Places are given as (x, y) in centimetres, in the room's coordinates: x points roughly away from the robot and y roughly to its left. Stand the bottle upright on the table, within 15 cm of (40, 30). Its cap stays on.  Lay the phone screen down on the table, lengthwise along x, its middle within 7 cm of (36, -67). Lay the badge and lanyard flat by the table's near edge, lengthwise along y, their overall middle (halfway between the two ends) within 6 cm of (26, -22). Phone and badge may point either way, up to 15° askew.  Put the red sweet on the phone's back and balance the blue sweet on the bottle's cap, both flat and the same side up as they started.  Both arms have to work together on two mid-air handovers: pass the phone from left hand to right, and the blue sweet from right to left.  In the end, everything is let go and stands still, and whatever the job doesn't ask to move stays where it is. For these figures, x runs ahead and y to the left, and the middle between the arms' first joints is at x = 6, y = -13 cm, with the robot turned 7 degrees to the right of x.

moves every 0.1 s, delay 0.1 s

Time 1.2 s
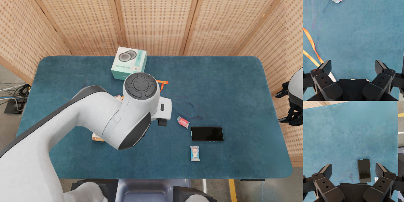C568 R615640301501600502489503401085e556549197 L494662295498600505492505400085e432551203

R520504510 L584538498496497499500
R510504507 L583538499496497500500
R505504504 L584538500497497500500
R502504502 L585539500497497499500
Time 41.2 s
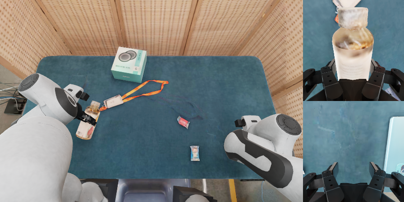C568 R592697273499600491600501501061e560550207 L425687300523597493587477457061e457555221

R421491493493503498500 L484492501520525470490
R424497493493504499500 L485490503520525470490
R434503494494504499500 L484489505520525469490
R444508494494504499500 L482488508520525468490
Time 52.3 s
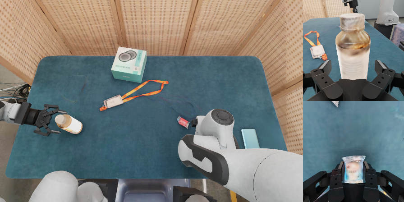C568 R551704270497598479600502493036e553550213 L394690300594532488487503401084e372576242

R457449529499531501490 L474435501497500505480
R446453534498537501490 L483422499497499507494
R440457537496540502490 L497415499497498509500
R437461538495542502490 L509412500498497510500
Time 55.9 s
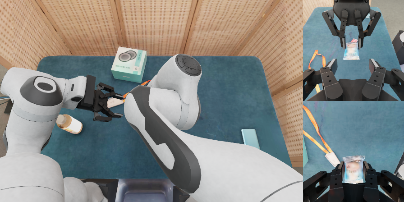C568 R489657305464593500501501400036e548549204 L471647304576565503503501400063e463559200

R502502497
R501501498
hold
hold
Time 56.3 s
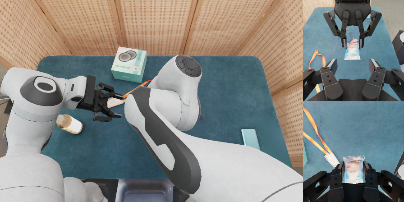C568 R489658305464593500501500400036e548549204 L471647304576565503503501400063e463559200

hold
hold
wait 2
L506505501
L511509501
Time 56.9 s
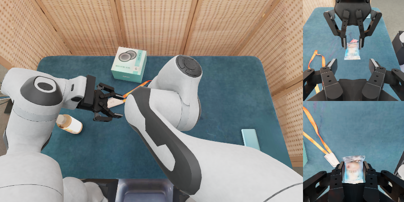C568 R489657305464593500501500400036e548549203 L471647304577564502503500400063e463559200

L519516502
L523522502
L523524501
L521523499
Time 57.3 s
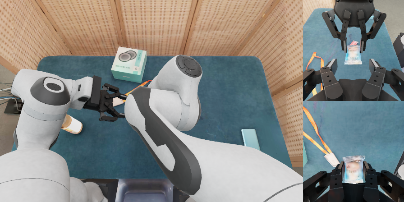C568 R489657305464593500501500400036e548549203 L476650305577563502503500400063e463559202

L516518499
L511515499
L507511499
L504509499
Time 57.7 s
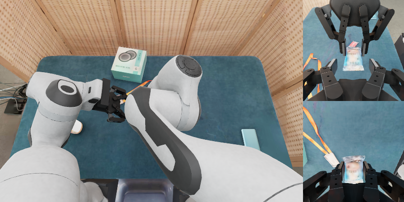C568 R489657305464593500501500400036e548549203 L481655305577563501502499400063e463559203

L502507499
L501506499
L501506499
L501506499
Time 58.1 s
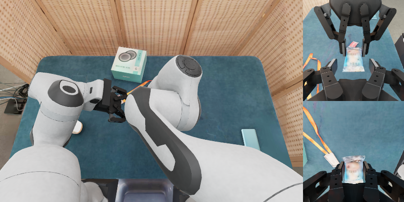C568 R489657305464593500501500400036e548549203 L481655305577563501503499400063e462558203

L501505498
L501504498
L500502499
hold
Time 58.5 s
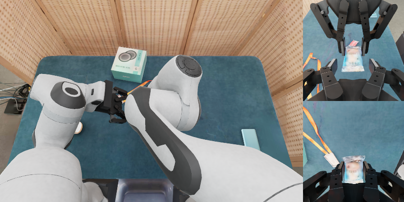C568 R489657305464593500501500400036e548549203 L482657305577564502502500400063e462558202

hold
L499499501500500500488
L499499501499500500488
L499499501499500500480
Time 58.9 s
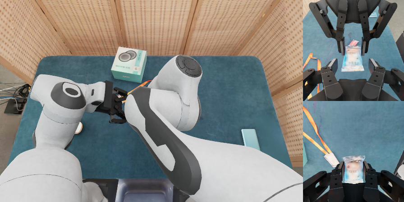C568 R489657305464593500501500400036e548549203 L482657305577564502502500400056e462558202

L499499501499500500491
L499499501499500500471
L499499500499500500479
L499499500499500500481
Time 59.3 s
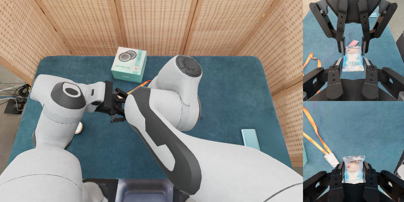C568 R489658304464593500501500400036e548549203 L482657305576564502502500400037e462558202

L499499500499500500486
L499499500499500500486
L499499500499500500486
R500499501500500501533
R500499501500500501533
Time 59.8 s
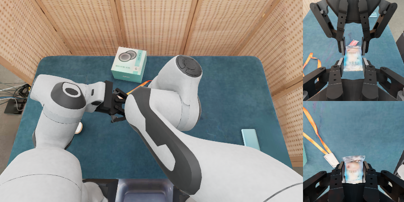C568 R489658304464593500501500400036e548549203 L482657305577564502502500400035e462558202

R500499501500500501533
R500499501500500501523
R500499501500500501512
R499499501 L501499499
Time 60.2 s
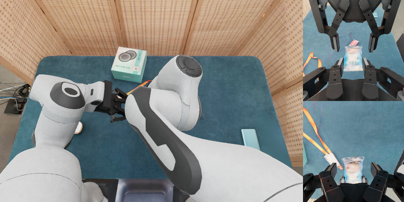C568 R490658305464593500501500400068e548549203 L481657305577564502503500400035e462558202

R499500500
hold
hold
hold
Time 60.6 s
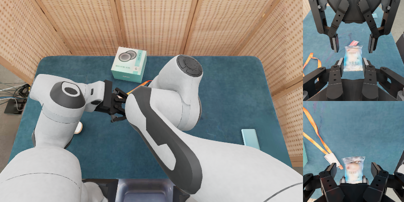C568 R490657305464593500501500400068e548549203 L482656305577564502503500400035e462558203

hold
hold
R505495500 L491495499
R510490500500500499500 L481491499501499500490
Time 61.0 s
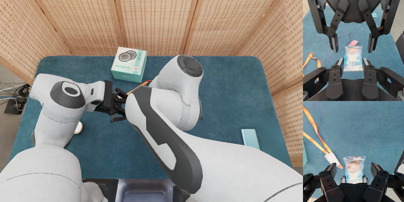C568 R489657305463593500501500400068e548549203 L482656305576564501502499400035e462558203

R521493500499503497490 L464487498501497499490
R531498500499506495490 L451486498502494498490
R544514500498511491490 L436489495502492497490
R554530498497515488500 L427494491503490497490
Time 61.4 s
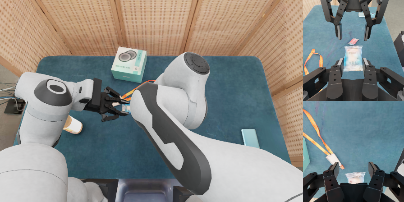C568 R494656306464593500498500400059e549549202 L471653305577564503505498400035e461557204

R561548496496518485500 L421499488504489496490
R565559496497520484500 L419502486505488495490e483491513
R565566498497521484500 L419504486505487495490e474488517
R564570499496521484500 L420505488505487494490
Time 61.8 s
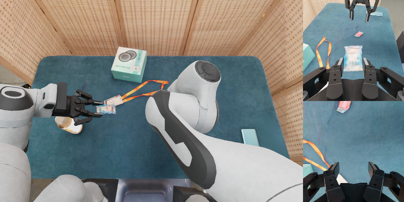C568 R512667305475597502481497402058e549549203 L446652302577562513518499402035e458556208

R561569501496520484500 L421506490504488493490
R559568502496520485500 L421507491504488493490
R549560503496517487500 L423509494504489493490
R541553503497515489500 L425511497504490494490
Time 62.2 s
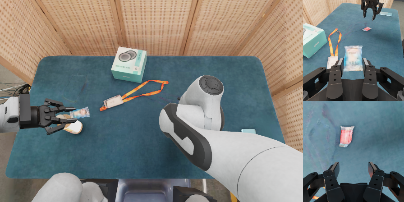C568 R531685305490599502461498408058e548550213 L421653297577558526533499405035e447552215

R529540504498511491500 L435514500504491495490
R520530504499508493500 L444516502504493496490
R510518504500505496500 L460516503504495497490
R503510505501503497500 L473514504504497499490
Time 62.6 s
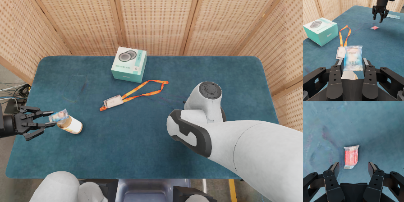C568 R541696305498600499451498413058e549551224 L400657295577553536543498410035e432549221

R500505506 L486509504503499500490
R500504506 L494505504503501502490
R499504506 L498501503503501503490
R499504506 L500500503503501503490
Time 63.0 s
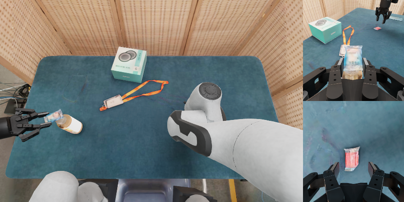C568 R542697305499600499450499413058e549552225 L395659295578550538545497411035e423549223

R499505505 L500500502503501503490
R499505504 L501501502503501503490
R499504502 L501501502502501503490
R499502501 L501500502
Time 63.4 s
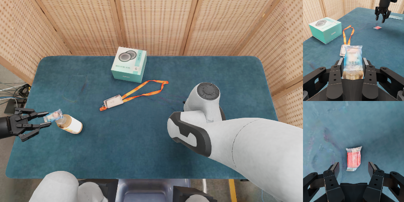C568 R542698306500600500450500414058e549552226 L395659295577551538545499411035e423549223

L502500502
L503499502
L503499501
L502499501
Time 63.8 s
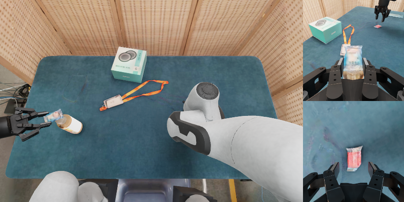C568 R542699306500600500450500414058e549552227 L395660296577551538544500410035e423549223

hold
hold
hold
hold
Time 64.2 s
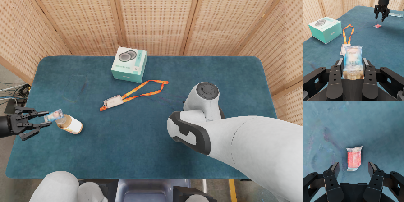C568 R542699306500600500450500414058e549552227 L395660296577552538543501410035e424549223

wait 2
R499506499 L501505500
R499513499 L501510500500499501490
R499523499 L501514501
R498532499499501501500 L502517502
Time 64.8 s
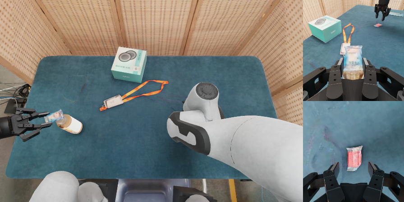C568 R542699306500600501450501414058e549553228 L395661295576553538544500410035e424549223

R498535498 L502516503501501500490
R499535498 L501516504
R500528500 L500513506
R501521502 L500511506
